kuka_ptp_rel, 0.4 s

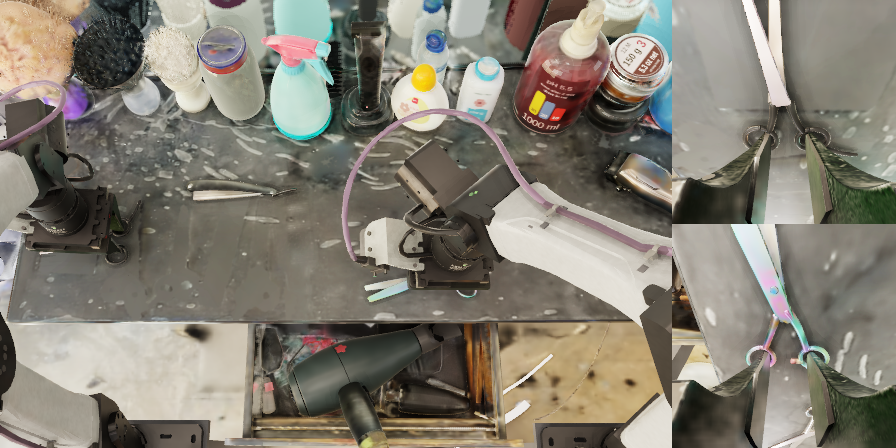R joints 40 102 60 -43 -7 -51, 234 -122 17, 0 15 -99, 100 3 0, 31. L joints 12 100 57 -45 -8 -77, 282 358 14, 1 14 -99, 100 -2 1, 28. Camera 6 4 848, 33 4 -94, 1 -100 -4

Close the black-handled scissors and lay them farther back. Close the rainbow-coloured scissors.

R: PTP_REL {A1 -0.21, A2 0.08, A3 0.24, A4 -0.27, A5 -0.26, A6 -0.23}
R: GRIP(0.0)
L: PTP_REL {A1 0.07, A2 -0.13, A3 -0.14, A4 0.17, A5 -0.04, A6 -0.04}
L: GRIP(0.0)
